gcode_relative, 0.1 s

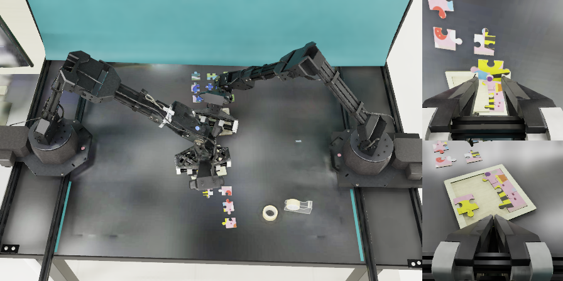R 41 10 15, -89 21 -41, 23 97 1, 0. L -87 17 55, 1 -1 -100, -20 98 -1, 27. Camera -773 -23 1254, 56 1 -83, 3 -100 0

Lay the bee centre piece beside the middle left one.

T2 G91 G1 X-15.6 Y-5.0 Z-5.9 A0.0 B0.0 C-0.9 S0.0
